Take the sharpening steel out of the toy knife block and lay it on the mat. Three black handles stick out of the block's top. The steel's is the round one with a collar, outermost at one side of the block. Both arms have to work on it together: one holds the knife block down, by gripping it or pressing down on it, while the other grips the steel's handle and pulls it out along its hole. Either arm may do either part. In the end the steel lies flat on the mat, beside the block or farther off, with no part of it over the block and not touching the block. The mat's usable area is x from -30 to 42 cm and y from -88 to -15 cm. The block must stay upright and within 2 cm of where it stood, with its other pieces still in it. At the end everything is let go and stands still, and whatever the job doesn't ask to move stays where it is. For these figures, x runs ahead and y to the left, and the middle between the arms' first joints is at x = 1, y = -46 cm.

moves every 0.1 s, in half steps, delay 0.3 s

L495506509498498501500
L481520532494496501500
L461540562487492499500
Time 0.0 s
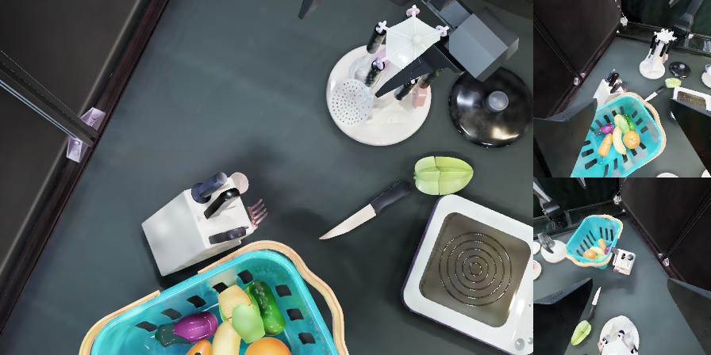C581 R514621293446568450432499573085 L497625233502564576600503495086

L442560583482490499500
L430576591480490498500
L418590587480488498500
L419590576481488497500
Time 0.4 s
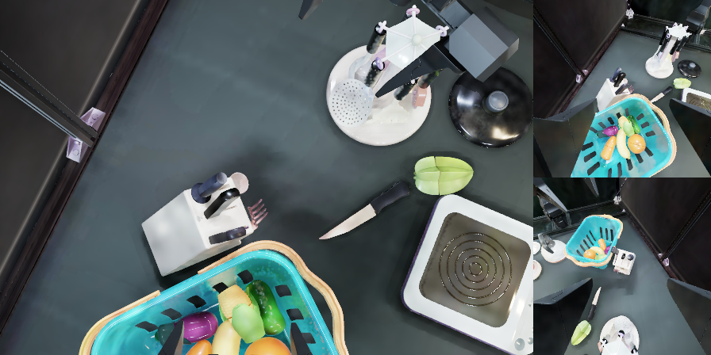C581 R514621293446568450432499573085 L492631241499570572600502499086

L430578556485490496500
L457548531490494498500
L481518512
L497498503
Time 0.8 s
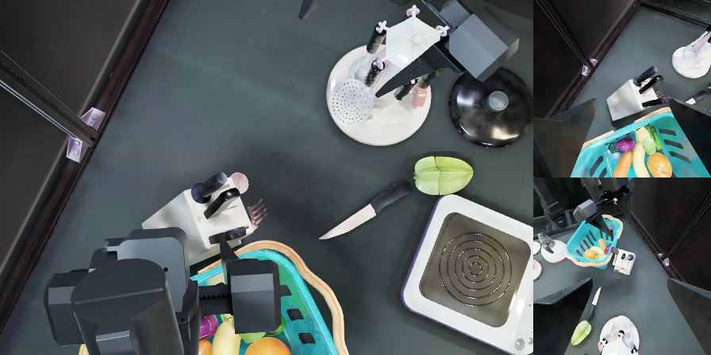C581 R514621293446568450432499573085 L476649257495579561600501508086

hold
hold
hold
hold
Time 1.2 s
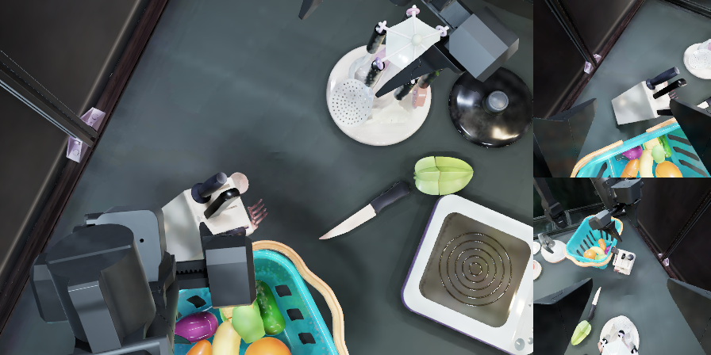C581 R514621293446568450432499573085 L472654260494581558600500509086

R499502498
R493506494503494503500
R486510488509488505500
R482516484512482508500
R478520479513476510500
R472528475516472513500
R467532473519468514500
R465536474520464516500
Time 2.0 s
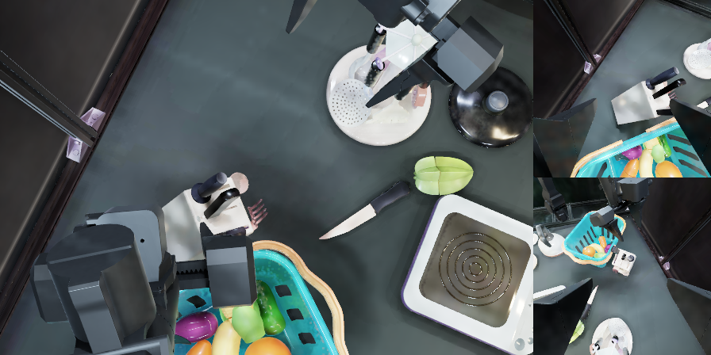C581 R511624291448569449426493567085 L472654260494581558600500509086

R464538472518460516500
R462542473519460518500
R461544475518460521500
R459544476516458522500
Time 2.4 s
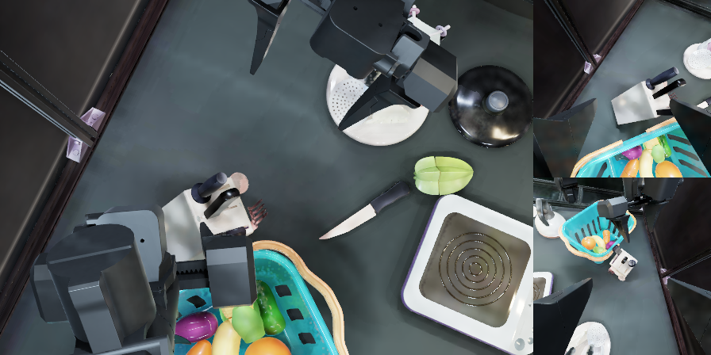C581 R505631286454571446414479546085 L472653260494581558600500509086

R461546480515458520500
R464546481513460520500
R465542484511464521500
R468540487510466519500
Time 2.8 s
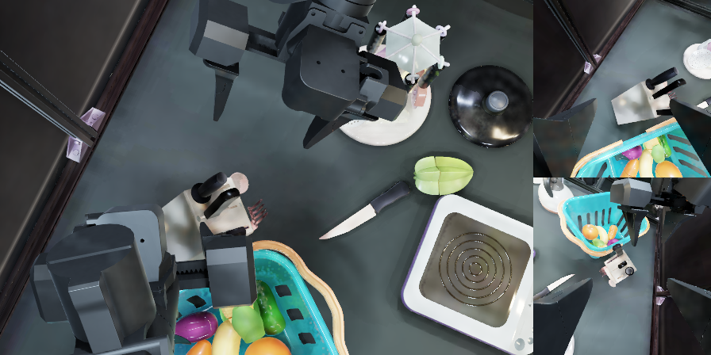C581 R497640281462572442408464516085 L472653260494581558600500509086

R474538489509468516500
R477532492506474515500
R482526493504478514500
R485518496502484510500
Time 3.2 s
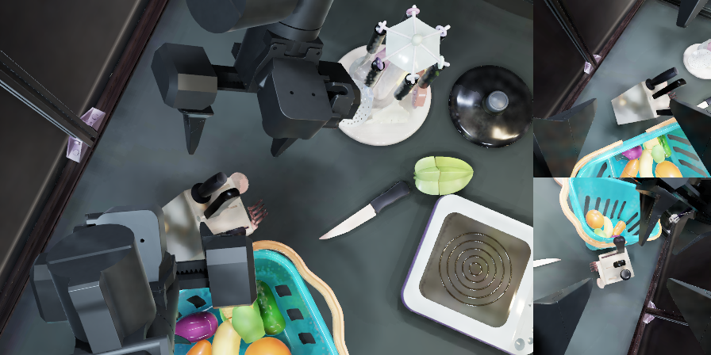C581 R490649278468572438413453490085 L472653260494581558600500509086

R492512497502490506500
R497504499
hold
hold
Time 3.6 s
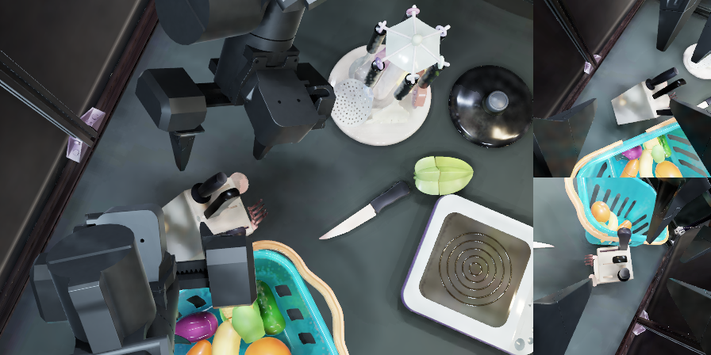C581 R487654277472571436419447477085 L472653260494581558600500509086

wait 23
R498508496500500500460 L506510504502502499460
R496512495500500500460 L511522506500502500460
R497518493500498500465 L513528505500502500460
R498512494500498500487 L510520502500502500460
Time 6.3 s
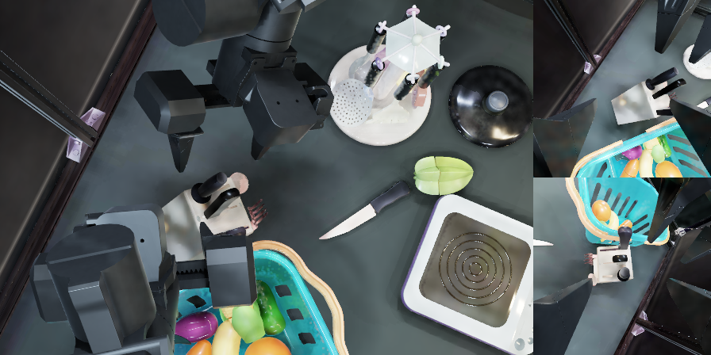C581 R487654277472571435419446476078 L473654260494581558600500509078

R497516493500500500507 L508518503500500500480
R497520488 L509516505500500500494
R494522487 L512516503497500499507
R496518491 L510514502
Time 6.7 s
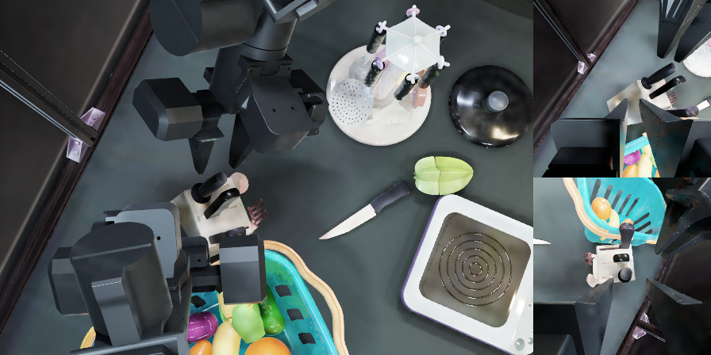C581 R486657276472571435419446475037 L475658261496581559600500507007

R498514490 L510512502
R496512491 L512514503
R495514489 L513512505
R496510491 L511510504
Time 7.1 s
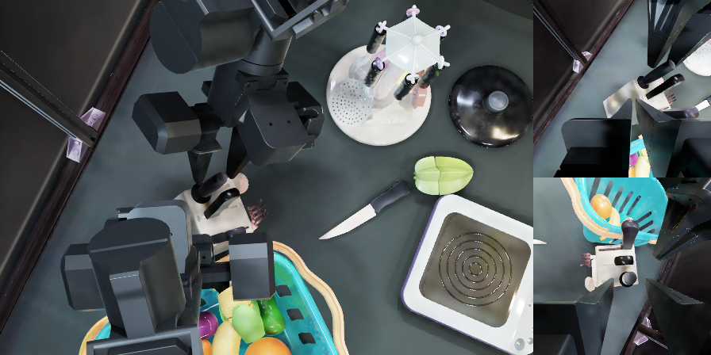C581 R485661274472571435420446475036 L477660261496581559600500507004

R496508491 L508510503
R498504494 L507510501
L507512501
L505512502
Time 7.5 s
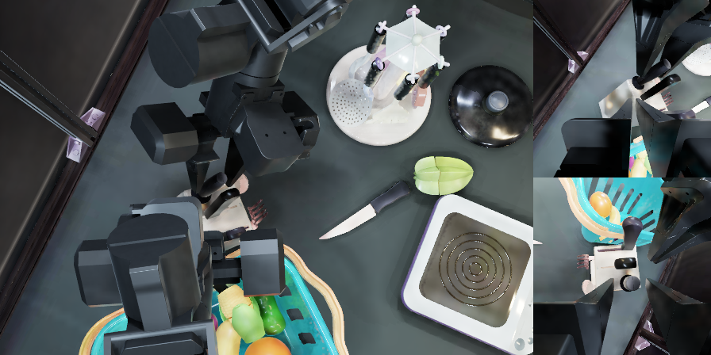C581 R484663272472571435420446475036 L479662262496581559600500507004

L503510501
L502508499
R500500500500500500486 L502508499
R500500500500500500486 L500510500
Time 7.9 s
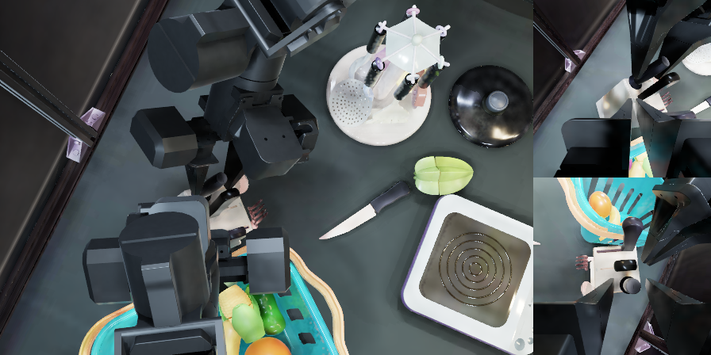C581 R484663271472571435420446475036 L481664263496581559600500507004

L500512500
R500500500500500500505 L499510498
R500500500500500500478 L501510497
R500500500500500500478 L501510497
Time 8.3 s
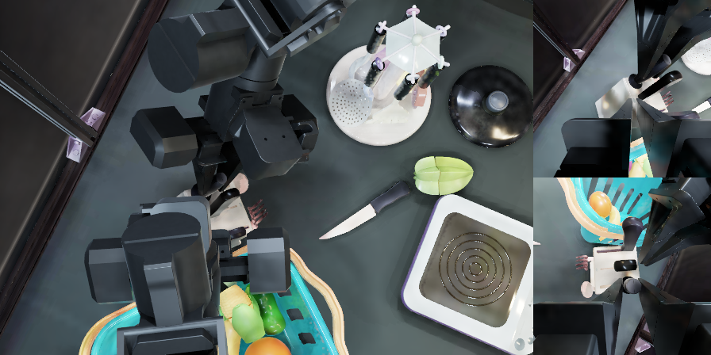C581 R484663271472571435420446475019 L481665263496581559600500507004

R500500500500500500488 L500512496
R500500500500500500488 L498514496
R500500500500500500489 L498516494
L500512496
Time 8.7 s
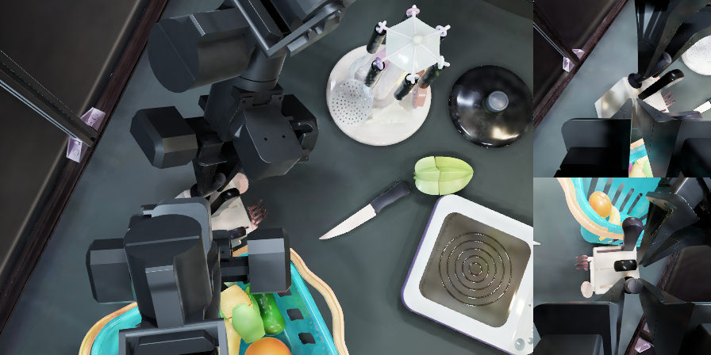C581 R484663271472571435420446475012 L481665263496580559600500507004

L500514496
L500512496
L500510496
L500512496
